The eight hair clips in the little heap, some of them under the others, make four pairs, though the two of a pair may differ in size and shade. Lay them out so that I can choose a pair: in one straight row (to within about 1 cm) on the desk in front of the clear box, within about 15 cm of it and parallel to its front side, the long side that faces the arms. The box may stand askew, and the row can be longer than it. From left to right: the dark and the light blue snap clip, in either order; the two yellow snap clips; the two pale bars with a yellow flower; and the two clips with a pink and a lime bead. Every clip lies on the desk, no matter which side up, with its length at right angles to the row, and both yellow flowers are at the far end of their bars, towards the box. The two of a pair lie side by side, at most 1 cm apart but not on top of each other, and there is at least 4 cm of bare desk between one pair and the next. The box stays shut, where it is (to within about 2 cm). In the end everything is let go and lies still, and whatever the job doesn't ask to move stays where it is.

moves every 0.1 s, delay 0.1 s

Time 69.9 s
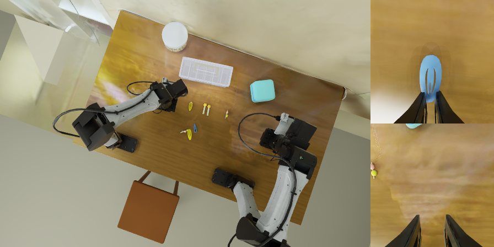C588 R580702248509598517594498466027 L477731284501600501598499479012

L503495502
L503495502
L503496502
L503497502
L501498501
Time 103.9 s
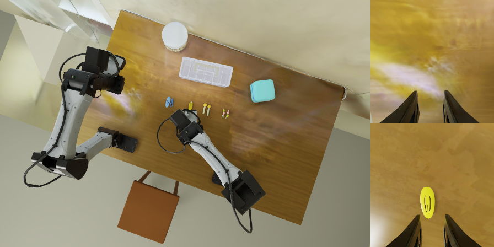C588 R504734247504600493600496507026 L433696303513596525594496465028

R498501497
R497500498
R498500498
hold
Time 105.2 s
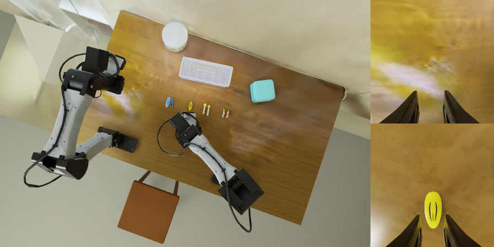C588 R502740245503600494600498508026 L433696303513596525594496465028

R501510500
R501508500
R501506500
R502504499
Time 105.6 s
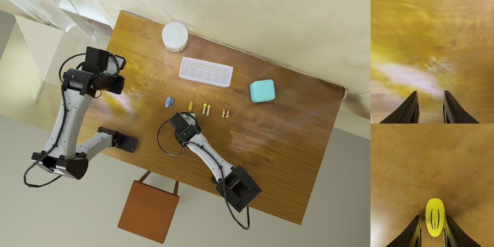C588 R502742246503600494600498508026 L433696303513596525594496465028

R502504499
R502503499
R501503500
R501503500
R501502500500500499495
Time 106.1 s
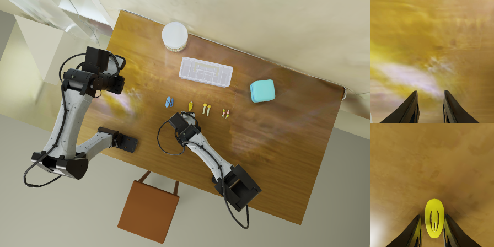C588 R502743245503600494600497508026 L433696303513596525594496465028

R501501500500500500495
R501502500500500499495
R501501500500500499495
R501501500500500499495
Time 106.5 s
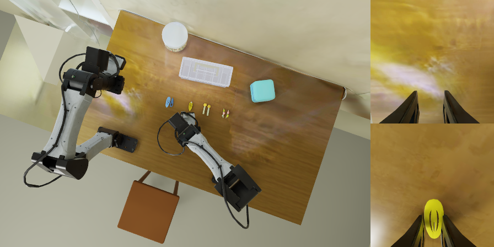C588 R502743245503600494600497508020 L433696303513596525594496465028

R501501500500500499495
R501501500500500500495
R501501500500500499495
R501501500500500499495
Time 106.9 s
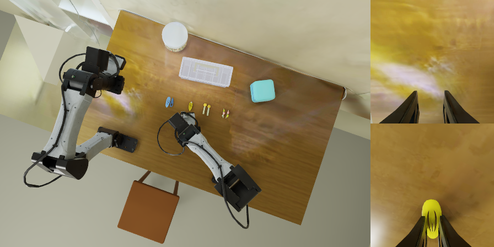C588 R502743245503600494600497508016 L433696303513596525594496465028

R501501500500500500495
R499494503502500502508
R497486505504500504500
R497478504502500501500
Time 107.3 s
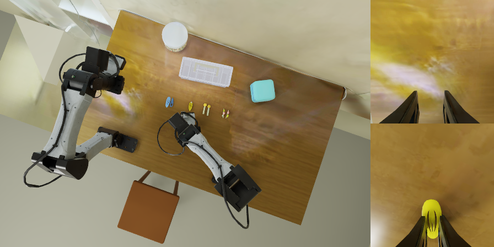C588 R502743245503600494600497508016 L433696303513596525594496465028

R497470504499500499500
R493467518501504501500
R486469533505508504500
R488476541504510504500
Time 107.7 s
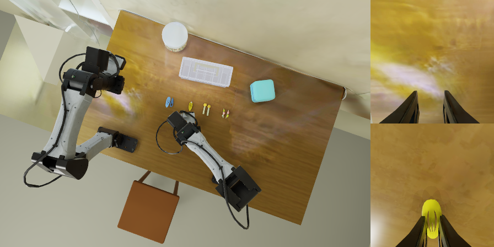C588 R501737246506599491600495507016 L433696303513596525594496465028

R492482546503511502500
R493483550503511502500
R494485536503507502500
R494487537503507502500
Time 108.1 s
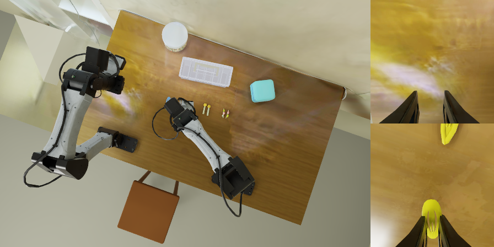C588 R498734259505599491600495497016 L433696303513596525594496465028

R494488540503508502500
R493489547503509503500
R497490539503508502500
R496489533503508502500
